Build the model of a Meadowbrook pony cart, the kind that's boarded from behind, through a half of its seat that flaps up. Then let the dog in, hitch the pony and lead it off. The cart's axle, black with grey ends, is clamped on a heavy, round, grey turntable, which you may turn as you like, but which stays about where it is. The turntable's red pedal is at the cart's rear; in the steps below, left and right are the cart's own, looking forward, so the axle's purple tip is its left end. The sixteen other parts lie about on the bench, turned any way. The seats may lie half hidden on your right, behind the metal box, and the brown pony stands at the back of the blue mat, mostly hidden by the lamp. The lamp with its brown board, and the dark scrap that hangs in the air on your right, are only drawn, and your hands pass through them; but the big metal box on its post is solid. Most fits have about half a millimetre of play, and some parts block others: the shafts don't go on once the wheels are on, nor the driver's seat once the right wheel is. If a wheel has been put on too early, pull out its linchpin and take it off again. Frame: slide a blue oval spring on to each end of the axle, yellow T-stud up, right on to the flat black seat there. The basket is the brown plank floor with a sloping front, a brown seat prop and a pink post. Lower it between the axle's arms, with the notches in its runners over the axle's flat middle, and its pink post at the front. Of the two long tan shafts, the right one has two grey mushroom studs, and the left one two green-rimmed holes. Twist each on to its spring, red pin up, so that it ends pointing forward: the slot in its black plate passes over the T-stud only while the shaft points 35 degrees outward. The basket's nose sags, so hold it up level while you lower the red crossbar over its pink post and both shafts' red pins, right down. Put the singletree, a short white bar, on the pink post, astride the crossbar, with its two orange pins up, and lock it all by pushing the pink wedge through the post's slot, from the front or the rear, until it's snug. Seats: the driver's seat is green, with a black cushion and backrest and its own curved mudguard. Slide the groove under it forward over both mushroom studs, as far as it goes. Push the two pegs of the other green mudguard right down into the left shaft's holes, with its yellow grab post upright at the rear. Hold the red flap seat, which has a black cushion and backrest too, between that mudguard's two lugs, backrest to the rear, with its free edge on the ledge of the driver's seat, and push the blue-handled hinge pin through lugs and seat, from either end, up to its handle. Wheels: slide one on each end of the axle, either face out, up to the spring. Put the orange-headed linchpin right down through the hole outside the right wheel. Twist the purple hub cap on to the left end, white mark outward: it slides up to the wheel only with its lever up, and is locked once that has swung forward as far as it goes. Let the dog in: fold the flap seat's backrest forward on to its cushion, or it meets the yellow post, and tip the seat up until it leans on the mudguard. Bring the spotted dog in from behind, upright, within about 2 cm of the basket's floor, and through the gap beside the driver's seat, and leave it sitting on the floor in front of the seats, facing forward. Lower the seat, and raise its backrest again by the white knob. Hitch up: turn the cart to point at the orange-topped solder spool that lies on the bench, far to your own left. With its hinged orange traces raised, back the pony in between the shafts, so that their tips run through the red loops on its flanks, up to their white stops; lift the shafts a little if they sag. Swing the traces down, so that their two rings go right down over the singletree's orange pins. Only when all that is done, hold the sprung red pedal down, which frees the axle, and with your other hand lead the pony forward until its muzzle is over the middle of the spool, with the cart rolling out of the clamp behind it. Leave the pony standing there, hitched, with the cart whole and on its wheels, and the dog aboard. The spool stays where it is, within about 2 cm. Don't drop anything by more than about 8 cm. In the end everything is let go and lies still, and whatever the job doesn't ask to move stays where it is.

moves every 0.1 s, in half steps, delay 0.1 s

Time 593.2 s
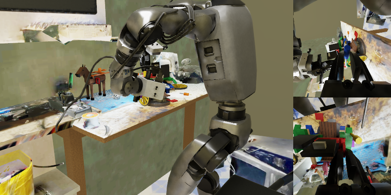C517 R502545474508599492418502443005e539484494 L511549446557523579478597488012e500500394

R500504500
hold
hold
hold
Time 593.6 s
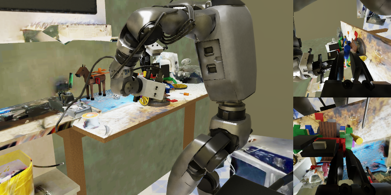C517 R502545474509599492418502443005e539485494 L511549446557523579478597488012e500500394

hold
R498502500
R500506500
R498508500
R498508502
R498504502
hold
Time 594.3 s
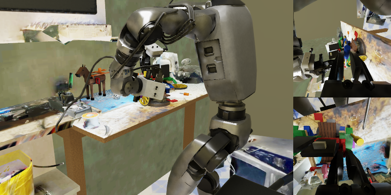C517 R502547473509599492418503443005e538485493 L511549446557523579478597488012e500500394

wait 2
L507498506497500497490
L512496511495500497490
L513494515495500495490
L511492515495500497490
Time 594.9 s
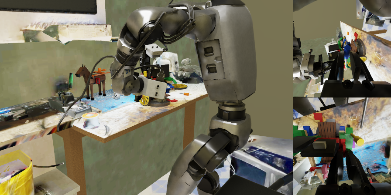C517 R502547474509599492418502443005e538486493 L512550446557524579479597486012e500500394

L511492515495500497490
L511492515
L509492514497500495490
L508494512
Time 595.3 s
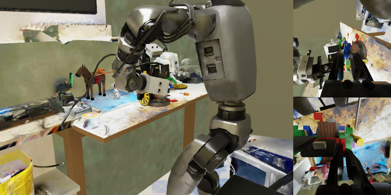C517 R502547474509599492418502443005e538486493 L514549449557526578481596482012e500499394

L508494512
L508496510
L508496510
L506496510
